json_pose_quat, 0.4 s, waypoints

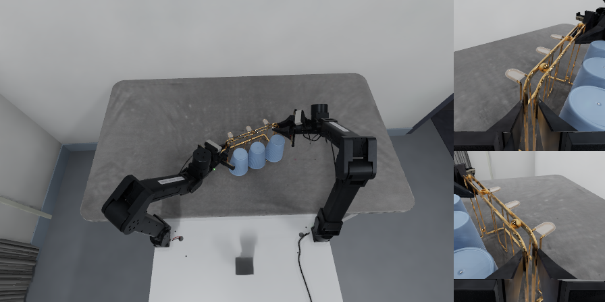R 407 -160 143, 22 92 -31, 97 -24 -1, 13. L 324 44 142, 75 -58 -32, -61 -79 1, 14. Camera -150 48 982, 48 0 -88, -3 -100 -1
{"right": {"position": [0.407, -0.160, 0.143], "rotation": [0.366, -0.639, -0.498, -0.457], "gripper": 0.013}, "left": {"position": [0.324, 0.044, 0.142], "rotation": [0.193, 0.768, -0.259, 0.552], "gripper": 0.014}}

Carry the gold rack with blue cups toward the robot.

{"right": {"position": [0.407, -0.158, 0.135], "rotation": [0.367, -0.638, -0.501, -0.455], "gripper": 0.031}, "left": {"position": [0.324, 0.046, 0.133], "rotation": [0.185, 0.775, -0.255, 0.548], "gripper": 0.032}}
